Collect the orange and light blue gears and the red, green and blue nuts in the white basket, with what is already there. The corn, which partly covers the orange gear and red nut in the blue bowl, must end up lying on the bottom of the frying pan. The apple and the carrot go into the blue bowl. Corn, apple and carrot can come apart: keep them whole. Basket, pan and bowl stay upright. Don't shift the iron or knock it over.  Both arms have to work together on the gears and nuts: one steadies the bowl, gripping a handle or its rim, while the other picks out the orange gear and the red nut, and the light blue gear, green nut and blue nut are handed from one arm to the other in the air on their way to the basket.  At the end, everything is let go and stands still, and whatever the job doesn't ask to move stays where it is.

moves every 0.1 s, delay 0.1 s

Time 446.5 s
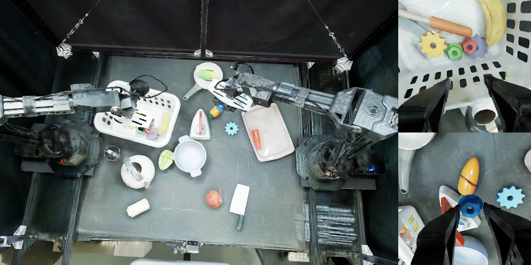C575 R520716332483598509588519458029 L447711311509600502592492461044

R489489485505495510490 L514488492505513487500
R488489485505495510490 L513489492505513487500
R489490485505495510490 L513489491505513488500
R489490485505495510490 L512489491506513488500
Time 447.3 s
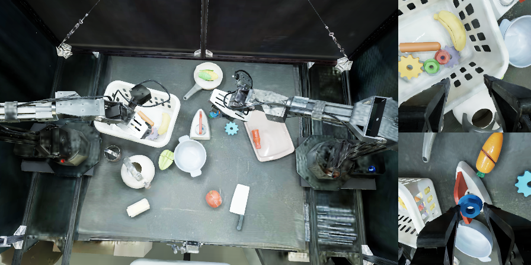C575 R514711324461590517585543468029 L455706307536593507574476437044

R488492484504495510490 L514490490506512488500
R489491483504495511490 L514491490507512488500
R489492482503495511490 L514490490507513487500
R489491484503495511484 L514490490507513488500
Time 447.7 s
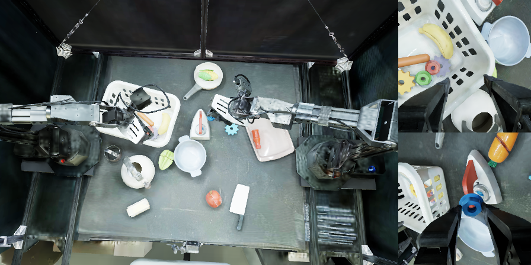C575 R511709319449584519580554474025 L458705305549587507561472426044

R488492484503495510492 L513490490507512488500
R488492483503494511492 L514490490507512487500
R489492483503494511492 L513490490507511488500
R489491483503494511490 L514489490507511487500
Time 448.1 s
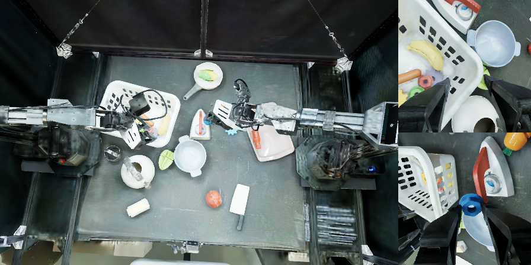C575 R507707315439576519574564479025 L462703302560579506548470417044

R488491483503494511490 L514490489507512487500
R489492483503494510490 L513489489507511487500
R489492483503495510490 L513490489506509486500
R489492483503495511490 L513489489507509485500
